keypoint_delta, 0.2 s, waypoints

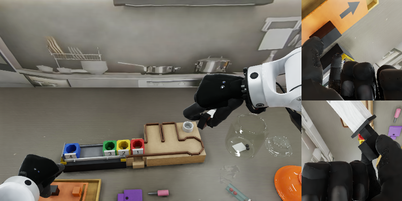R 127 394 357, -8 99 -13, 78 -2 -62, 12, tips -14 -135 174, -16 -165 171, -13 -137 112, 2 -131 102, 13 -132 90. L -274 594 294, 1 100 6, -5 -6 100, 32, tips -3 130 184, -4 177 182, 2 139 117, 13 138 107, 27 128 86. Camera 682, 1 68 73, 100 -1 0

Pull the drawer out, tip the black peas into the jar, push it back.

R466501473524502500509502520t500499500i500500500 L500500500500500504500500495t501500500
